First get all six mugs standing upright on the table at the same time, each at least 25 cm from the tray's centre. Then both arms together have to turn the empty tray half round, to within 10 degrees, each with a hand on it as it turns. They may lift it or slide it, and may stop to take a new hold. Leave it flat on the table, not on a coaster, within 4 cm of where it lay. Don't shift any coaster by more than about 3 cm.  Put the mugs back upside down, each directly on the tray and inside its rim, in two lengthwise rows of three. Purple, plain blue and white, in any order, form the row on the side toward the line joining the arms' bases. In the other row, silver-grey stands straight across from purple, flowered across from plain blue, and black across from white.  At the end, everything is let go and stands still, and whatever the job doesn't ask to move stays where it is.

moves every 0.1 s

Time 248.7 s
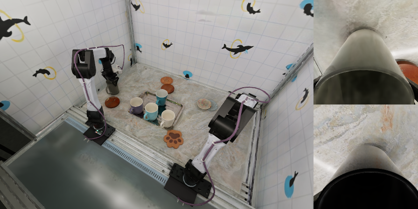C547 R601675368499599516600501505082 L414671459500600499575499433081

R500500500500500500517 L500500499500500500517
R500500500500500500513 L500500499500500500513
L500502498
L500502497
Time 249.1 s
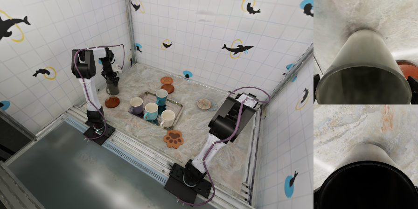C547 R601675368499599516600501505096 L414670460500600500575500433095

L500502497
R500486500 L500489497
R500471500 L500477497
R499454501 L500461498
R496442500 L500451496
R475445499497499502500 L504451486497501500500
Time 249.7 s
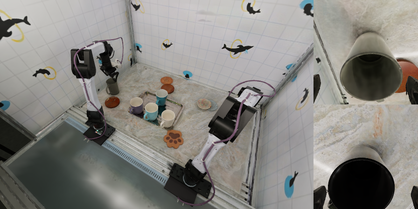C547 R603665370500598518600499505096 L415659463501600505575503433095

R455451498495498503500 L509455476495501500500
R433460500493497504500 L522472460493503500500
R425465500493498503500 L535483450495505501500
R425470500493500501500 L545495443496506501500
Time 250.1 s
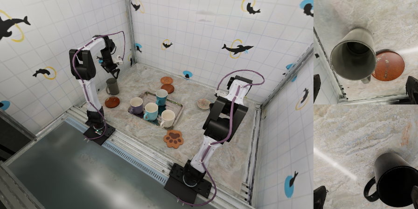C547 R584655375495599514599503514096 L422650456501600503570502429095

R428475498493502500500 L545505441496505501500
R430483497492503499500 L542510445496503501500
R431489496492504498500 L542512450498501500500
R433495496492504497500 L543512454500501500500
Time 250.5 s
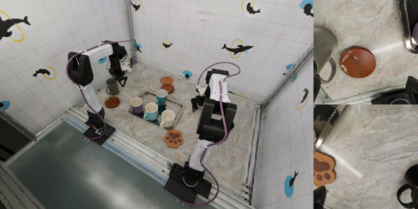C547 R559652379493599509598505521096 L437653438499600498562499422095

R434499495492505496500 L544511456501501499500
R437502496493505495500 L544511457501500499500
R439505497493505495500 L544512457501500499500
R441509499493505494500 L542512458501499499500
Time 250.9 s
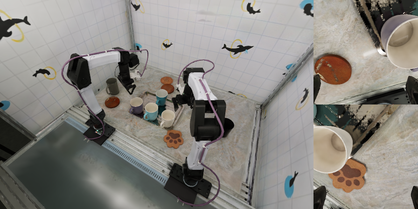C547 R537652381493600506597505525096 L451656425498600498556499417095

R444513503493505493500 L541512459501499498500
R455511506494505493500 L533510466501497498500
R465506507497506493500 L526509472501497498500
R485500504499507494500 L515507483500495499500
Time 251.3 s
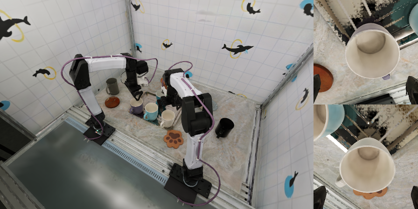C547 R516658382496600499596504526096 L464659414500600500552500415095

R499497501500506495500 L506506491499495500500
R506495499500505495500 L501506496499495500500
R507495500500504495500 L500506496499497500500
R507495499500504495500 L500506496
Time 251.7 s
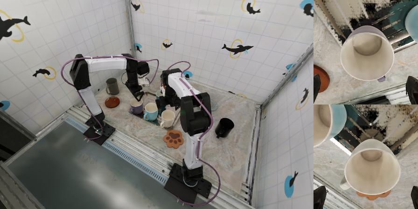C547 R515658382496600499597504524096 L465659413500600501554500416095

R507495499500503495500 L499506496
R505496498499502496500 L499504496
R504498498499501497500 L501502497
R502499498 L501501497
